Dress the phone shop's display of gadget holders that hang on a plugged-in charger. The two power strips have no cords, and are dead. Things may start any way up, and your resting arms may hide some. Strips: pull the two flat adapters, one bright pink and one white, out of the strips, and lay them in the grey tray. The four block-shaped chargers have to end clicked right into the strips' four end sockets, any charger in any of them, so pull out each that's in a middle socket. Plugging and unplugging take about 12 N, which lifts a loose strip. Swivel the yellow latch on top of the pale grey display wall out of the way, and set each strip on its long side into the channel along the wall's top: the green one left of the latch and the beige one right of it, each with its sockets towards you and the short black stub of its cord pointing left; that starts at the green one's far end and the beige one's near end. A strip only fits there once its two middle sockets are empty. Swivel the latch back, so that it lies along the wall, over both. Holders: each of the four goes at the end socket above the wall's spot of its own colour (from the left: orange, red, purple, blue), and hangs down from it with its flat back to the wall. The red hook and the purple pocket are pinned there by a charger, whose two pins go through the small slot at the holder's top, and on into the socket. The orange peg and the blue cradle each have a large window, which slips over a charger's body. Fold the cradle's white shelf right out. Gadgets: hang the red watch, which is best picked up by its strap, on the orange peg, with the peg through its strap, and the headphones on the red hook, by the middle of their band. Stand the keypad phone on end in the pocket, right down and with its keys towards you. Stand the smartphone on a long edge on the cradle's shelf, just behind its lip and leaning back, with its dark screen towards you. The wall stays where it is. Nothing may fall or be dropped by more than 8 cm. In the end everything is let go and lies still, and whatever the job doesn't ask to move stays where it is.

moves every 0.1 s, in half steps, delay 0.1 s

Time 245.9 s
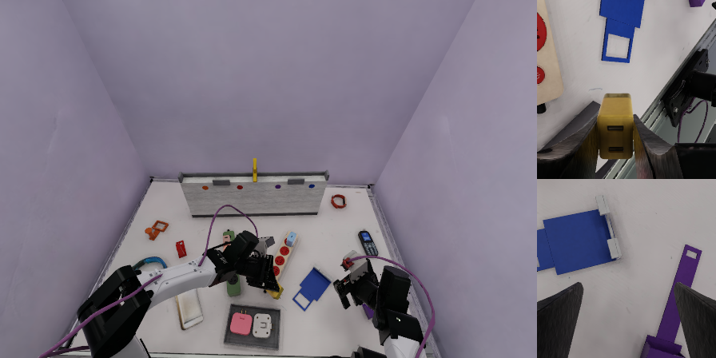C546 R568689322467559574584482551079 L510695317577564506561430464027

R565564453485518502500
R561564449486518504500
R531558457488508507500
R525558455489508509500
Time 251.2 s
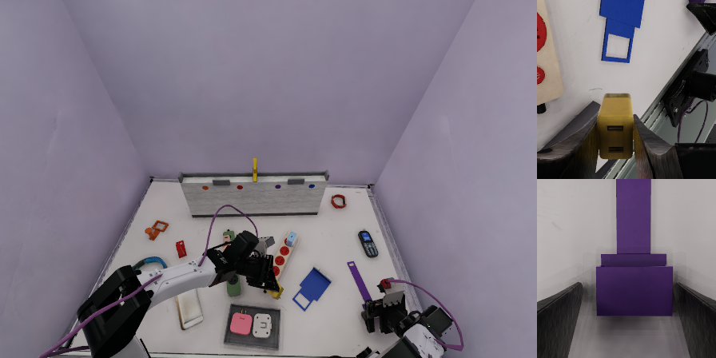C546 R594714307483569571597501522079 L510695317577564506561430464027

R504500500
R504500500
hold
hold
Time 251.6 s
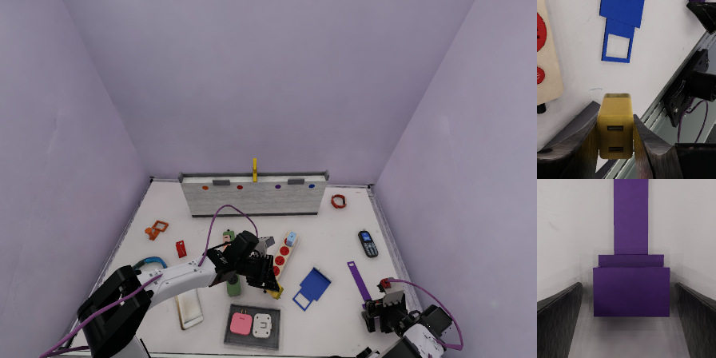C546 R594714307483569571597500522079 L510695317577564506561430464027

hold
hold
hold
R501498502500500500460
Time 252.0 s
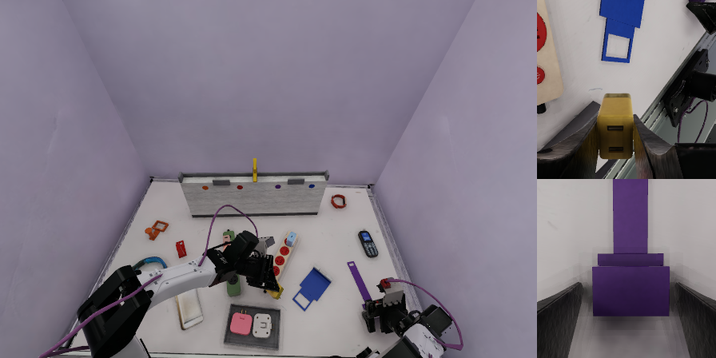C546 R594714307484569570597500522079 L510695317577564506561430464027

R501498502500500500460
R501498502500500500460
R501498502500500500460
R503498501500500500460
